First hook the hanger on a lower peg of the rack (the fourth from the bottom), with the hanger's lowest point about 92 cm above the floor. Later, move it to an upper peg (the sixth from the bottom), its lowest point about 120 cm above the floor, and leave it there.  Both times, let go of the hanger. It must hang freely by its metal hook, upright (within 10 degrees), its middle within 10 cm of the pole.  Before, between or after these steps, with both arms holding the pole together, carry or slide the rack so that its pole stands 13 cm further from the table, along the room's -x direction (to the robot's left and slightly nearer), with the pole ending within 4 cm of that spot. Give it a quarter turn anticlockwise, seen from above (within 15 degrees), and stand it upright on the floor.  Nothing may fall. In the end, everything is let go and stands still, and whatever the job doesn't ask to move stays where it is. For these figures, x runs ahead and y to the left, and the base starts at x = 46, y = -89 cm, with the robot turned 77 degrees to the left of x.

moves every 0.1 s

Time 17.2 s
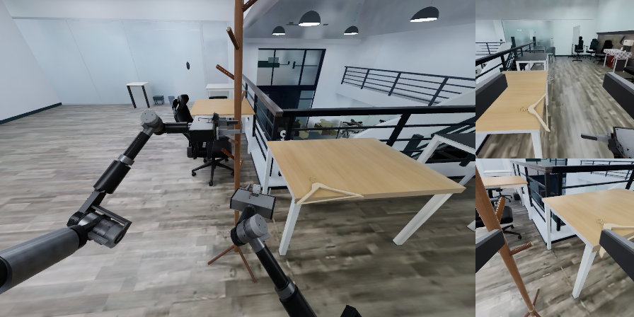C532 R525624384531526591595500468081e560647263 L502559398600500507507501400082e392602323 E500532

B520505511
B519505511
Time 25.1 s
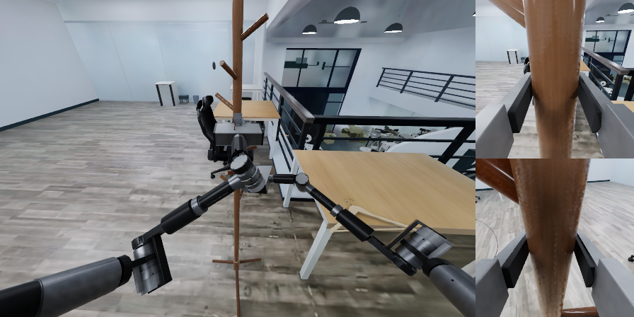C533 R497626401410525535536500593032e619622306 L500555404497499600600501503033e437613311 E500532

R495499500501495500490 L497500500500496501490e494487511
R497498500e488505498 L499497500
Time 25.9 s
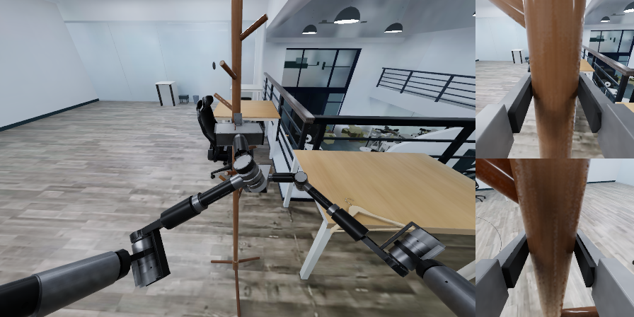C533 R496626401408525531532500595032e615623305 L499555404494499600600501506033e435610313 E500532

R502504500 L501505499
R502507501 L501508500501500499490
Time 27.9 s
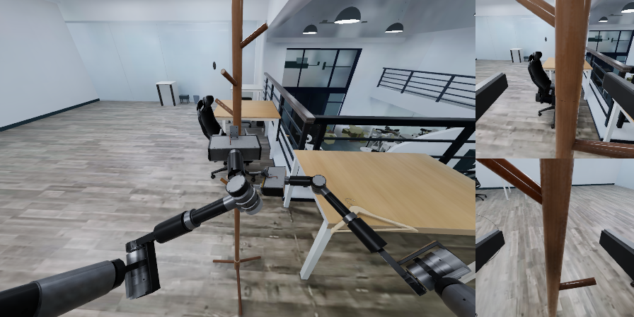C533 R515624395408524532533499594082e626630295 L495562392496500600600501504081e429618310 E500532

R560495487494507502500 L451522507493503500500
R562501488491511503463 L445526511492503499500e460527487
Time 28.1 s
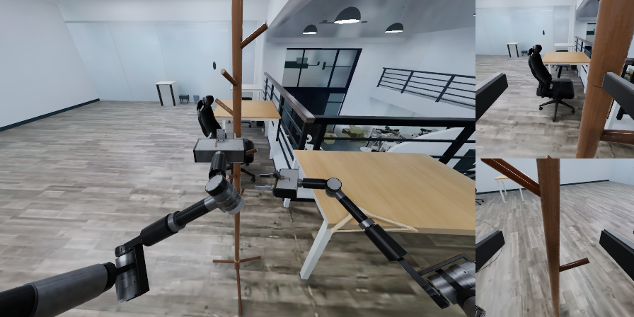C533 R528623392410524536539505592070e635631289 L484567394498506600600501501081e420623309 E500532

R562505490489516504463 L446529510492503499500e463528483
R559512491486519504487 L449537508492501499500
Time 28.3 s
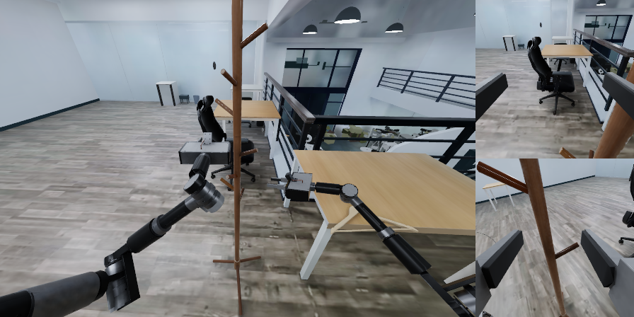C533 R538624390413524543547512587049e642632282 L476572396501511599600501499081e414627306 E500532

R557515493484520505500e532506458 L453541506493501500500
R554516495484520506500e527504460 L459547503493501500500
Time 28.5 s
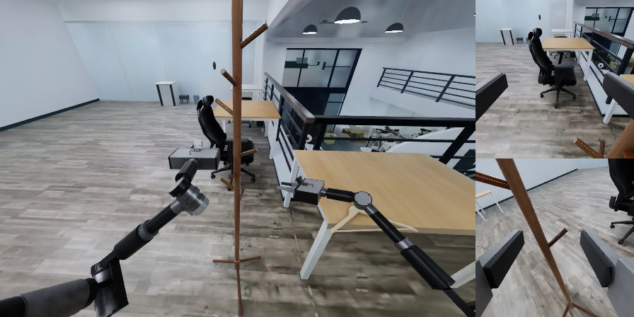C533 R552628389421527555561528574047e651633272 L464583397502517599600500498081e404633302 E500532

R552516496484521506500 L462550501492500500500e472525471
R552517494484521505500 L466552500492500500500e476524469
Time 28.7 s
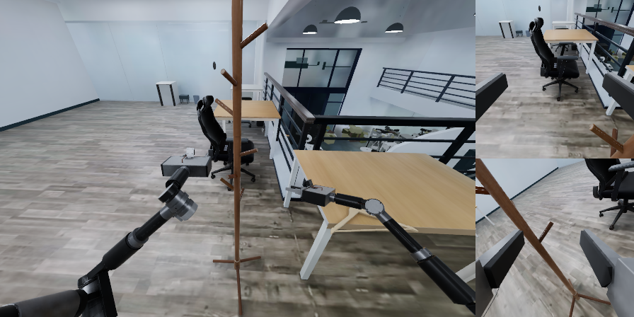C533 R563631388429531564570540559047e657632264 L456593398502523597600501498081e397638296 E500532

R552516495484520505500 L468553499493499500500
R552516495484521505500 L467554499493499500500
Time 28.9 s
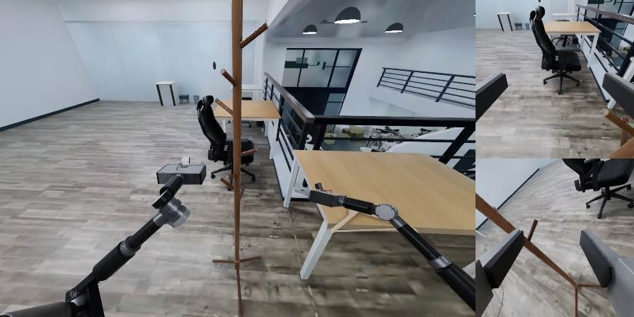C533 R574635387439536570576550541047e662630258 L450604398502527596600500498081e391642290 E500532

R551515496484521505500e513496477 L468553500493500500500
R550515495484520506500e509498480 L467553500493500500500
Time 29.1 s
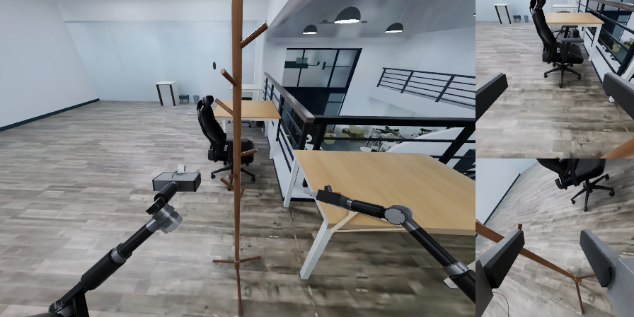C533 R583637386446541574579556527047e664629255 L445613398502531595600500498081e386644285 E500532

R551515495484521506500 L466553499492499500500
R552514495484521506500 L467553499492499501500
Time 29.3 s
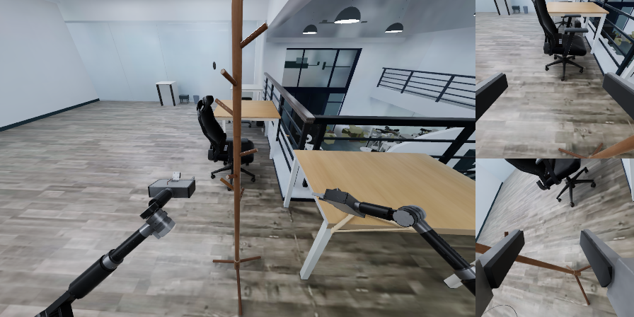C533 R596641385458550576578563501047e667628251 L437626398502538593600500498081e378646279 E500532

R551513496484521506500 L468553499493500501500
R551514496484521506500 L468553499493500500500e478505474
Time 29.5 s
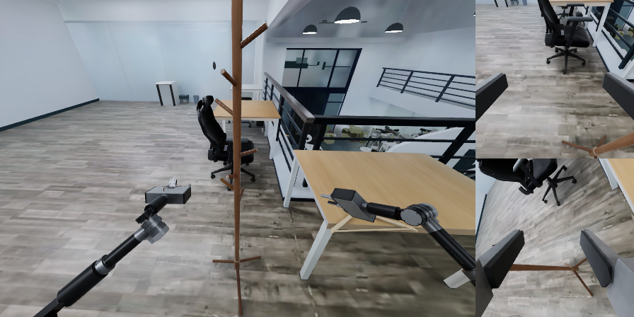C533 R607645383468558575573566481047e668627250 L430638398502542591600500497081e373647274 E500532

R551513496484521506500 L468551499493499500500e482504476
R551514495484521506500 L473543498494499500500
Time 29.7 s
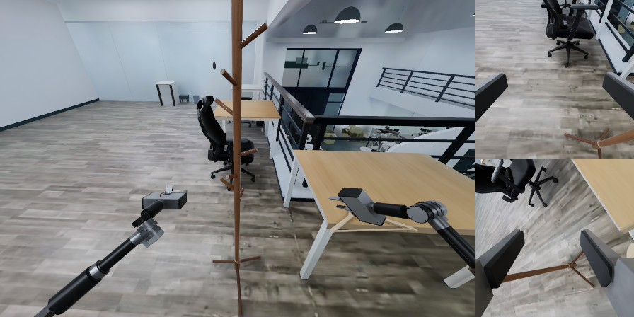C533 R618648382476566572565565461047e669626250 L424648398502547588600500498081e369647269 E500532

R550513495484520506500 L478534499495500500500
R551513496484521505500e497500511 L487519500
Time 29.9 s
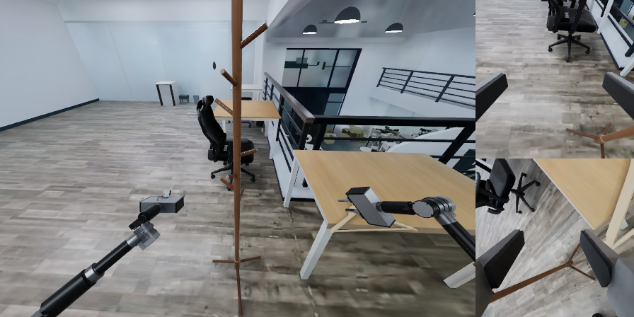C533 R626651380482572567557563448047e670625250 L421653398502549587600500497081e366647267 E500532

R550513496484521505500e494501514 L495504499
R548512497485520507500 L500500500
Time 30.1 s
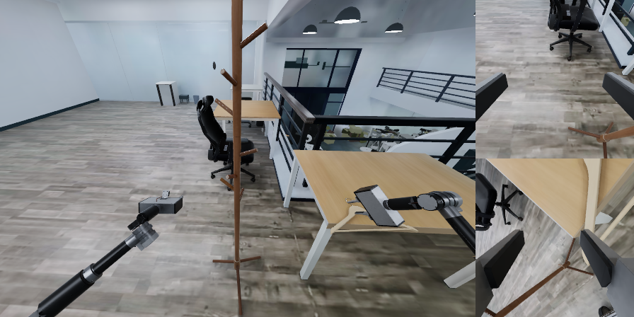C533 R640655379491581558542556428047e668625254 L419655398502550587600501498081e365647267 E500532

R549513497484521507500
R548512496485521506500
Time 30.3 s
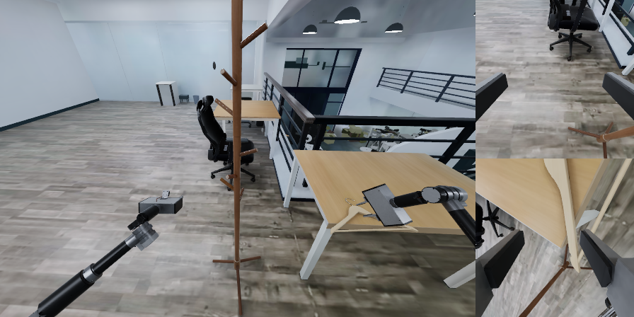C533 R649657378494586551530550419047e668624257 L419655398502550587600501498081e365647267 E500532

R546511497486519505500
R537509498488515504500
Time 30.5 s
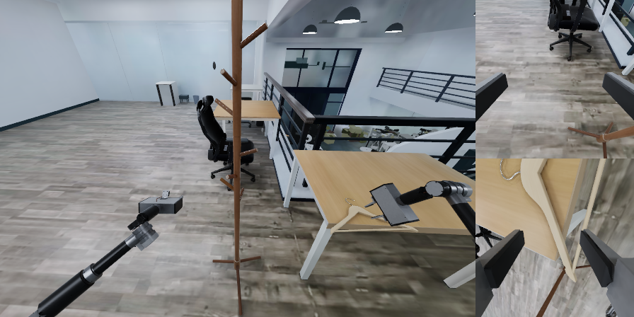C533 R661660376498592540513540409047e668622263 L419655398502550587600501498081e365647267 E500532

R529507498490513504500
R515503500495507502500
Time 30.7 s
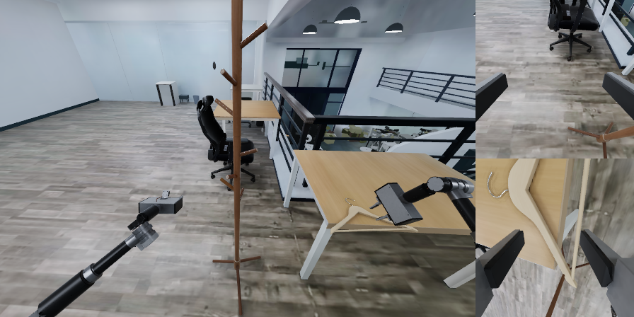C533 R666662376499594535504535406047e667620266 L419655398502550587600501498081e365647267 E500532

R503499501
hold
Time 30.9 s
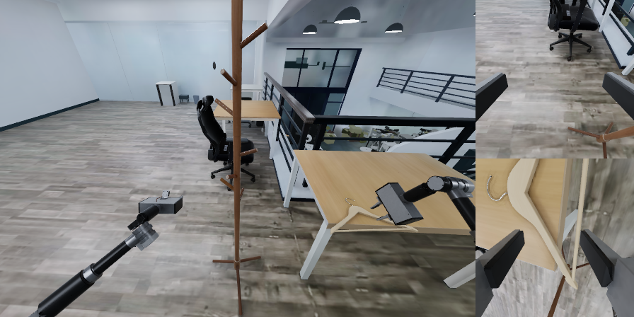C533 R667662376499594534503534406047e667620266 L419655398502550587600501498081e365647267 E500532

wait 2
R500513498
R500526495
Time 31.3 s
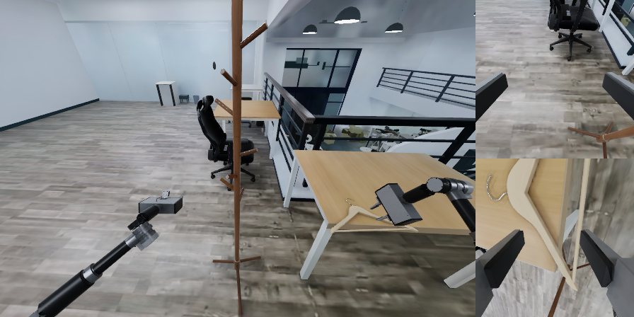C533 R666665376499594535504535406047e667621265 L419655398502550587600501498081e365647267 E500532

R501537492
R501541491
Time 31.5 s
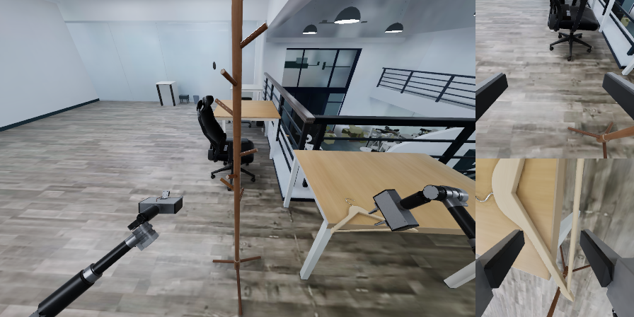C533 R667673374499594535504535406047e667623262 L419655398502550587600501498081e365647267 E500532

R500543492
R500541493
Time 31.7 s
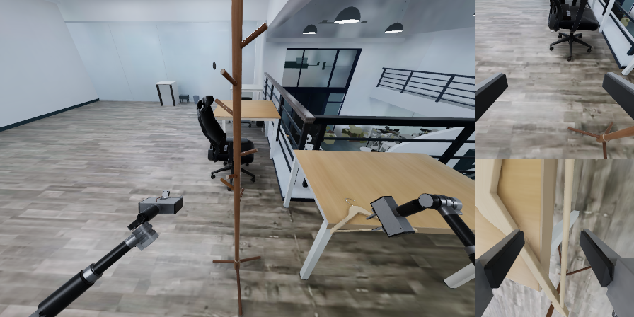C533 R667681373499594535504535406047e666626260 L419655398502550587600501498081e365647267 E500532

R500534497
R500527501
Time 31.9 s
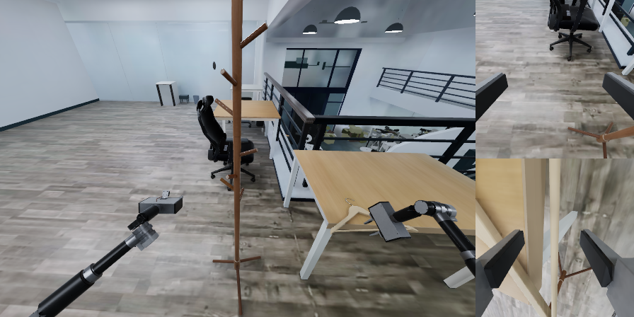C533 R667688373499594534504534406047e664628259 L419655398502550587600501498081e365647267 E500532

R499521505
R499519506
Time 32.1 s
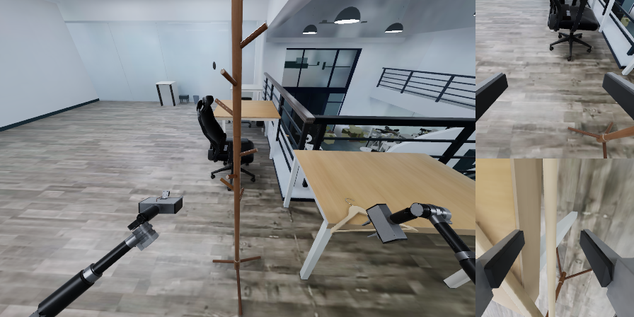C533 R667693374499594534504534406047e663629259 L419655398502550587600501498081e365647267 E500532

R498510503500499501460
R499503500500499501460
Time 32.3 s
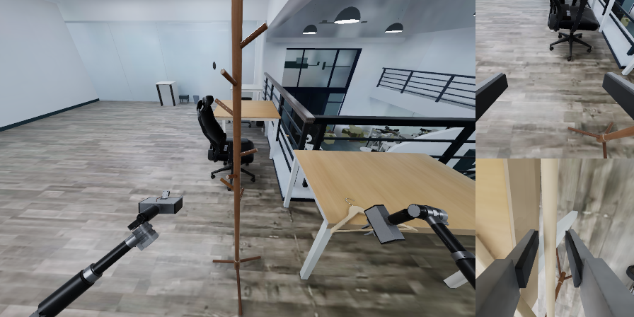C533 R666695374498594534504534406015e662629260 L419655398502550587600501498081e365647267 E500532

R500500500500500500479e496503500
R500500500500500500492e496503501
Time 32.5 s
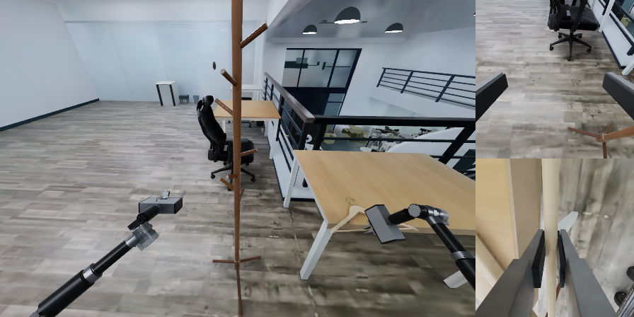C533 R667694375498594534504534406008e662629260 L419655398502550587600501498081e365647267 E500532

R499500500500500500493
R500500500500500500493
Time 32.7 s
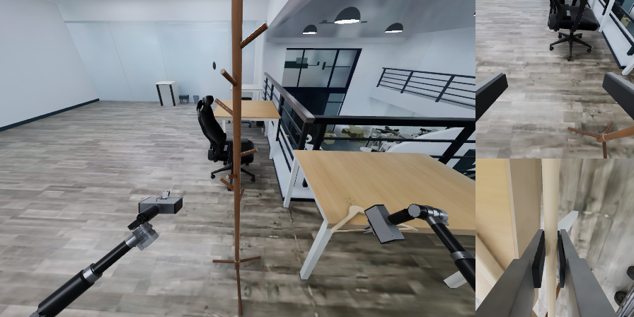C533 R666694375498594534504534406008e661630260 L419655398502550587600501498081e365647267 E500532

hold
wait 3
R500485501506500500493
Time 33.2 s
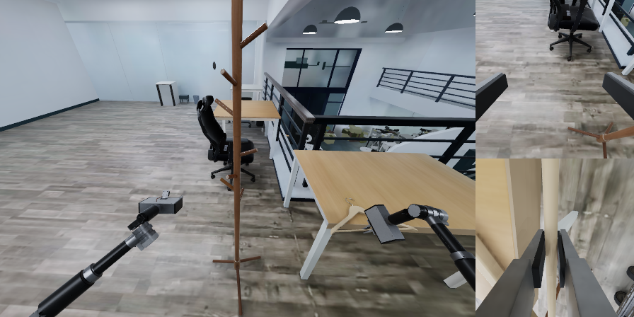C533 R666694375498593536505536407008e662630259 L419655398502550587600501498081e365647267 E500532

R499471501512500501493
R492462499516498502493
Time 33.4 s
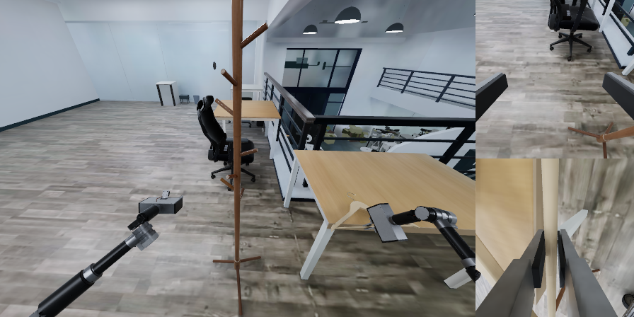C533 R665686376496589546505546411008e664630253 L419655398502550587600501498081e365647267 E500532

R486457498519496503493
R473459497519491505493
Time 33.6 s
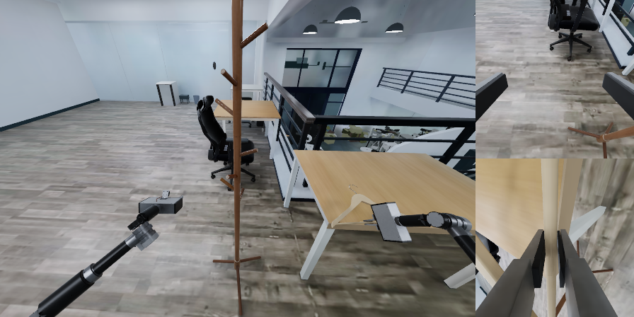C533 R660676376491581558507559420008e667629244 L419655398502550587600501498081e365647267 E500532

R463466496516488505493
R454469496515487506493
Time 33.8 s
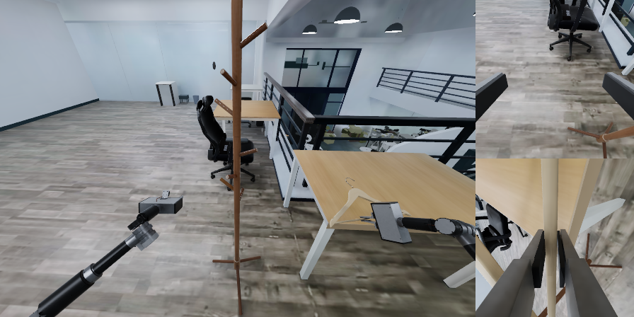C533 R651669376482572567512569429008e667630238 L419655398502550587600501498081e365647267 E500532

R450473496514486507493e490511480
R447473496515485507493e486515484
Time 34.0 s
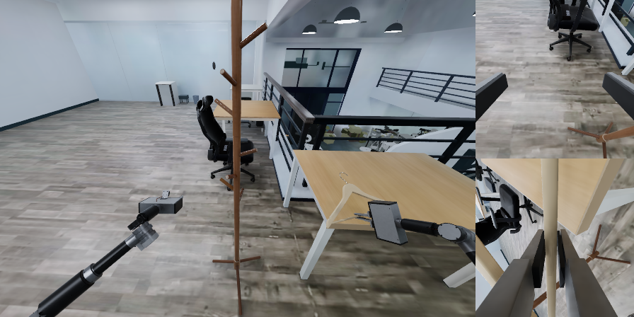C533 R643664375474566571515575436008e666631234 L419655398502550587600501498081e365647267 E500532

R446472496515485507493
R446473497514485508493
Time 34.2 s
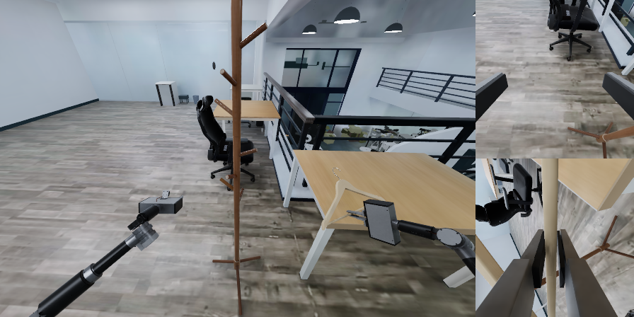C533 R631658375462556574518583447008e663634231 L419655398502550587600501498081e365647267 E500532

R444474498514486508493
R443475499514488508493
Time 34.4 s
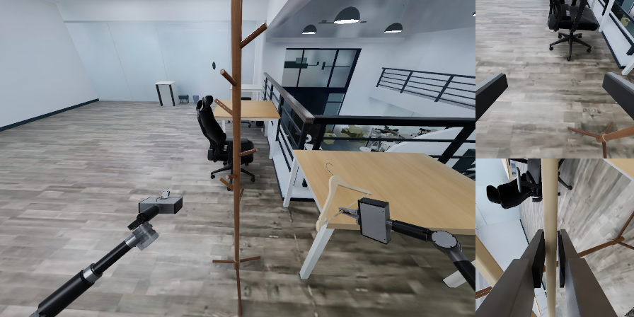C533 R617651374449542575519590462008e658638231 L419655398502550587600501498081e365647267 E500532

R442475499513488508493
R441477500513489509493
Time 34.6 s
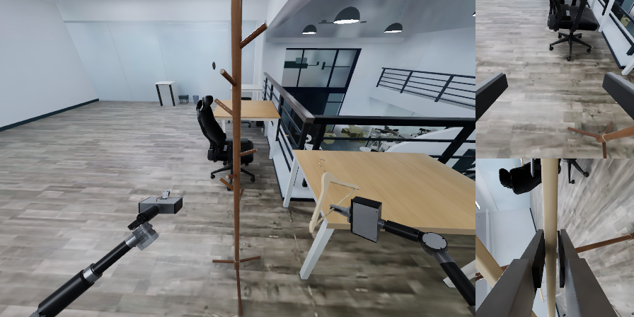C533 R604646374440532574516595473008e652643232 L419655398502550587600501498081e365647267 E500532

R441479502512490509493e458525510
R439480502511491510493e454524512
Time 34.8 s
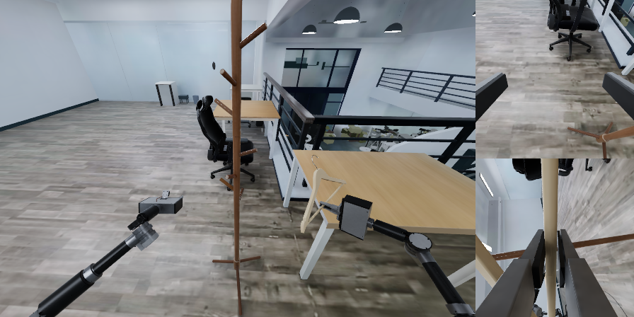C533 R591641375433521571512598483008e643648235 L419655398502550587600501498081e365647267 E500532

R440480503511492510493
R439483503510493510493
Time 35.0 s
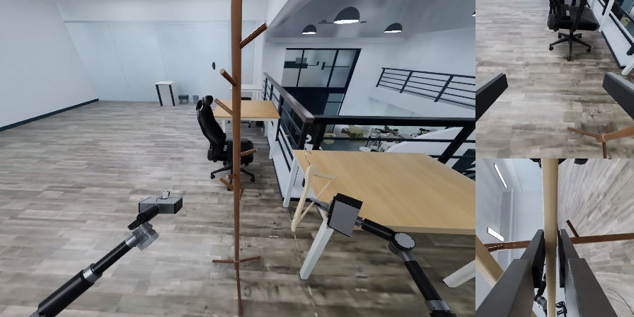C533 R582638375429513569507599490008e636651237 L419655398502550587600501498081e365647267 E500532

R440484503510494510493
R438484503510494510493
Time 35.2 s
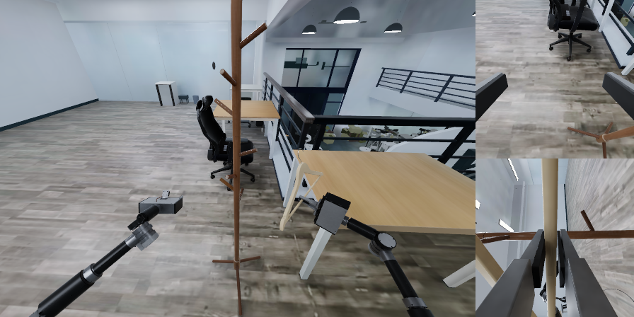C533 R569634376425502566501600498008e627655240 L419655398502550587600501498081e365647267 E500532

R437485504509495510493
R437485504508495510493
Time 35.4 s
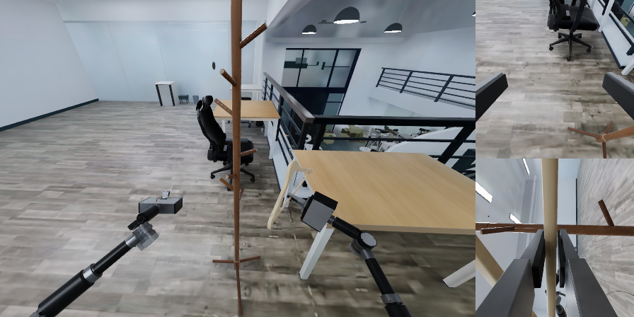C533 R553631378423490563492599506008e613657244 L419655398502550587600501498081e365647267 E500532

R438487504507495511493
R438487505507496511493e439501513
